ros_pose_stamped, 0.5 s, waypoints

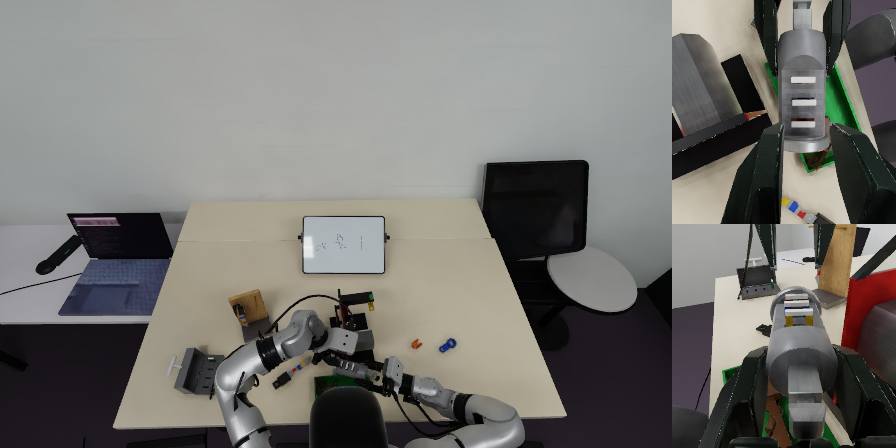R 229 -46 118, 33 94 -7, 94 -33 -3, 36. L 247 2 167, -18 -44 -88, -94 34 2, 26. Camera -55 12 1009, 67 -2 -75, -5 -100 -2
right_pose: {position: {x: 0.2294, y: -0.0465, z: 0.1180}, orientation: {x: -0.601, y: -0.415, z: -0.551, w: 0.402}}
right_gripper: {position: 0.0360}
left_pose: {position: {x: 0.2475, y: 0.0016, z: 0.1670}, orientation: {x: 0.560, y: -0.792, z: 0.131, w: 0.207}}
left_gripper: {position: 0.0256}

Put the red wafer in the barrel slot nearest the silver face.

right_pose: {position: {x: 0.2292, y: -0.0464, z: 0.1180}, orientation: {x: -0.601, y: -0.416, z: -0.551, w: 0.402}}
right_gripper: {position: 0.0000}
left_pose: {position: {x: 0.2489, y: 0.0032, z: 0.1705}, orientation: {x: 0.562, y: -0.789, z: 0.133, w: 0.208}}
left_gripper: {position: 0.0260}
